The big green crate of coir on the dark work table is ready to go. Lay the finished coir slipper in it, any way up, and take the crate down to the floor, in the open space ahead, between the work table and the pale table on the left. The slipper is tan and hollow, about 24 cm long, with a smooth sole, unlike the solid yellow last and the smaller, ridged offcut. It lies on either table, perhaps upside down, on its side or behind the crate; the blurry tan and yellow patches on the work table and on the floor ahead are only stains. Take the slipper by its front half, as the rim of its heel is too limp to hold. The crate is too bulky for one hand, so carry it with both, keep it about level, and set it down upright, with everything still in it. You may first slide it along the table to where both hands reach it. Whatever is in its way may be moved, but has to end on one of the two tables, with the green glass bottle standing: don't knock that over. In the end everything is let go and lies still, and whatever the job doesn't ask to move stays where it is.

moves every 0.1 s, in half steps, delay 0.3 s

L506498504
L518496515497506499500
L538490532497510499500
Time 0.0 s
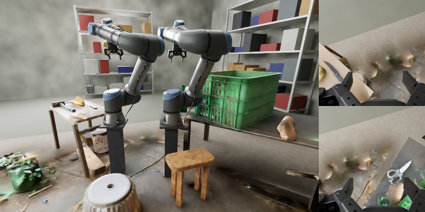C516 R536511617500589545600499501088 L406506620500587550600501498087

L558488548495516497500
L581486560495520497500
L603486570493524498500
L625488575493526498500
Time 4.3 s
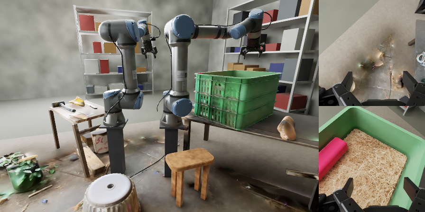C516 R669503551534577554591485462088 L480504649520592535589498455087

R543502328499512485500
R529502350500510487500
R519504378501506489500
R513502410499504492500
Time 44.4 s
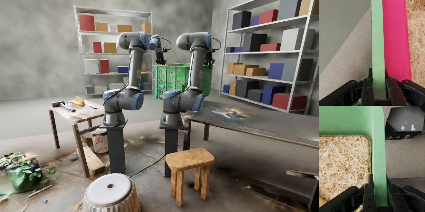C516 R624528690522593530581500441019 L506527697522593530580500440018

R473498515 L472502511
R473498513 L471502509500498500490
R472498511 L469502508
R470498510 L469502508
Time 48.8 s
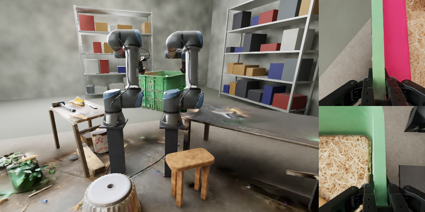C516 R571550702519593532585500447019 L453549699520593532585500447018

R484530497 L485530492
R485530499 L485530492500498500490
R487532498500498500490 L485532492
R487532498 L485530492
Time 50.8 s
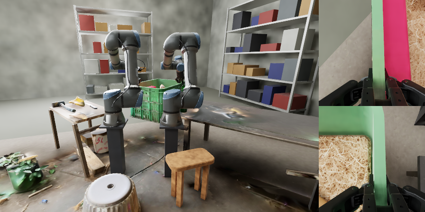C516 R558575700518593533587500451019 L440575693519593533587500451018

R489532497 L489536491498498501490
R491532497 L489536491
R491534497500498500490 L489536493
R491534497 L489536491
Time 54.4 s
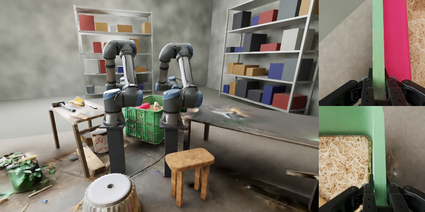C516 R542625696516593534590501456019 L425625682516593534590501456018

R499526496 L498530494
R499524496 L498528494
R499524496 L500526494
R499522498 L501522496
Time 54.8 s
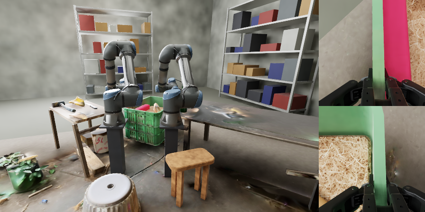C516 R542628696516593534590500456019 L424628682516593534590501456018

R499520498 L501520496
R499516498 L499520496
R499514498 L499518496
R500512500 L499516496499498498490
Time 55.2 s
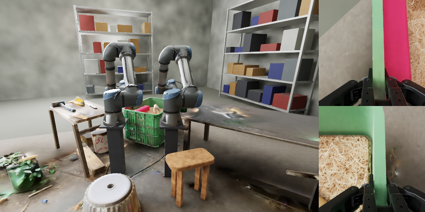C516 R541632696516593534590500456019 L424632681516593534590501456018

R500512500 L501516496
R500512500 L501514496
R499512498 L501514496
R500510500 L501512496
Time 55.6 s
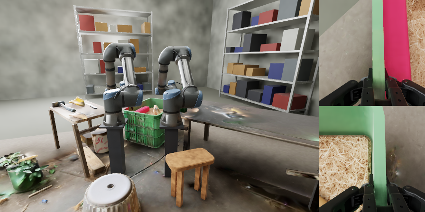C516 R541634696516593534590500457019 L424634681516593534590500456018

R500510500 L501514496
R501508497 L501512496
R499508498 L501512496
R500508500 L501512497
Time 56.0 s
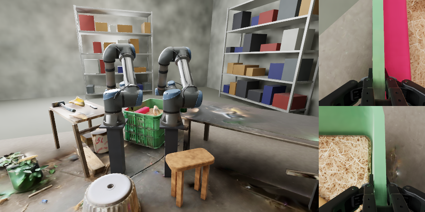C516 R541636696516593534590500457019 L423636681516593534590500457018

R501508497 L501512496
R502508499 L501512496
R500506500 L501510497
R499510498 L501512496
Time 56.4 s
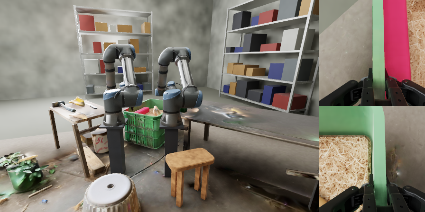C516 R541637695516593534590500456019 L423637681516593534590500457018

R500508500 L501512496
R500508500 L501512496
R502508499 L501512496
R500506500 L501508497
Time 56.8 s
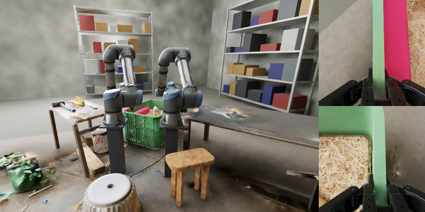C516 R541638695516593534590500456019 L423638681516593534590500457018

R500504500 L501506497
L501506497
L501506496
L501506497
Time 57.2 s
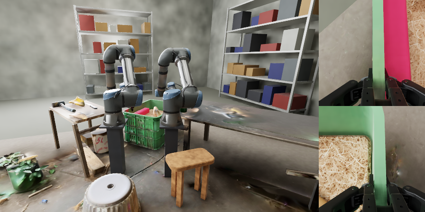C516 R541639695516593534590500456019 L423639681516593534590500457018

L501506497
L501506497
L501504497
L501504497
L501504497
L501504497
L501504497
L501504497
R502502499 L501508497
R502506499 L501512497
R502508499 L501514497
R502508499 L501514497
R500506500 L501514497
R500506500 L501514497
R500508500 L501514497
R500508500 L501514497
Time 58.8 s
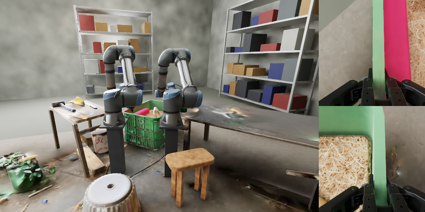C516 R541640695517593533590500456019 L423640681516593534590500457018

R500508500 L501514497
R501506502 L501514497
R501504502 L501510497
L501508497
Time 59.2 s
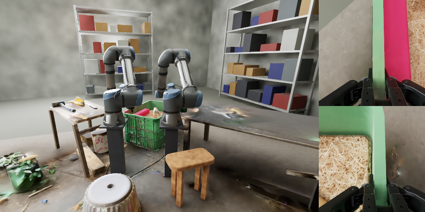C516 R541642695517593533590500456019 L423642681516593534590500457018

R500500500500500500538 L501506497500500500538
R500500500500500500538 L501506497500500500538
R500500500500500500538 L501504497500500500538
R499502498500500500529 L503506495497500499530
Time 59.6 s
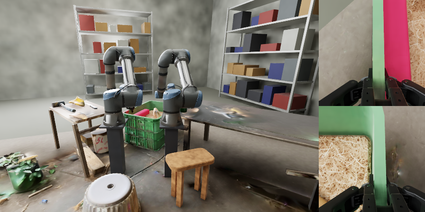C516 R541642695517593533590500456019 L423643681516593534590500457018

R499502498500500500518 L503506495497500499517
R499502496498500501506 L503506495
R500504494 L503504495
R499504496 L503504495
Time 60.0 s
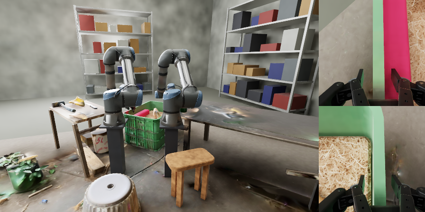C516 R541642696517592534590500456057 L423643681516593534590500457057

L503504495
L503504497
R499502496 L503504497
R499502496 L503502497
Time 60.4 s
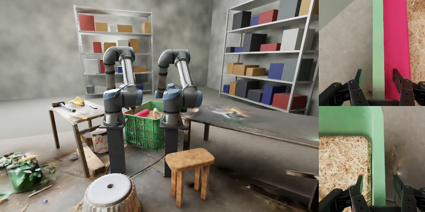C516 R541642696517593534590500456057 L423643681516593534590500457057

L503502497
R498490492 L500492494
R496480489 L499480490
R494470487 L496472487
R492470488 L498472486
R492470488 L496472487
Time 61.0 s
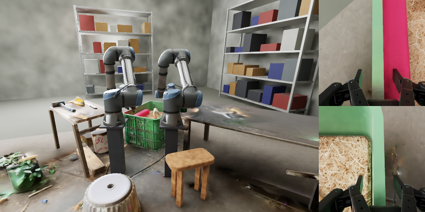C516 R541640695517593533590500456057 L423641680516593534590500457057

R494472489 L498472488
R494470489 L496472489
R494470487 L498472488
R492470488 L496472487
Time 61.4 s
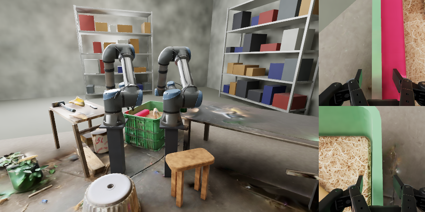C516 R540635693517593533590500456057 L422636678516593534590500457057

R492470488 L496472487
R492470488 L496472487
R494470487 L496470489
R494470487 L498470488
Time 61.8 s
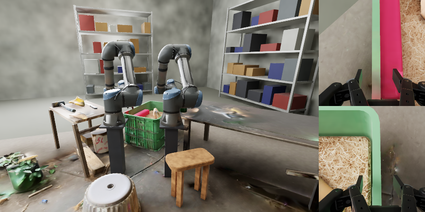C516 R539630691517593533590500456057 L421631677516593534590500457057

R495474491 L498476488
R496486495 L499488492
R497496497 L501498496
hold
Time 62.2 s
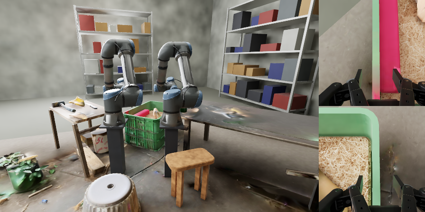C516 R538624689517593533590500456057 L420625674516593534590500457057

hold
hold
hold
hold
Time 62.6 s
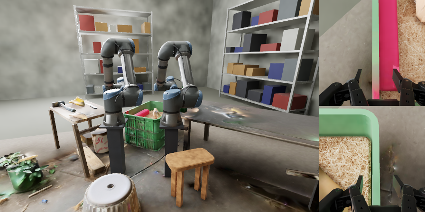C516 R538624689517593533590500456057 L420624674516593534590500457057

hold
hold
hold
hold
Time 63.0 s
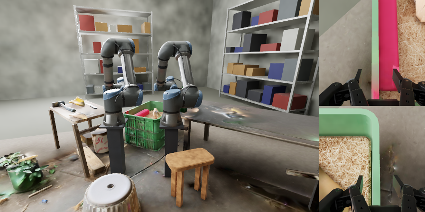C516 R537623689517593533590500456057 L420624674516593534590500457057

hold
hold
hold
hold
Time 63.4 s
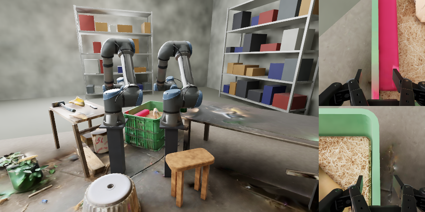C516 R537624689517593533590500456057 L420624674516593534590500457057

hold
hold
hold
hold
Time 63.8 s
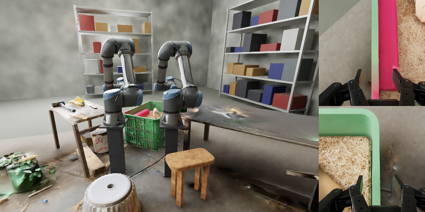C516 R537624689517593533590500456057 L420624674516593534590500457057

done
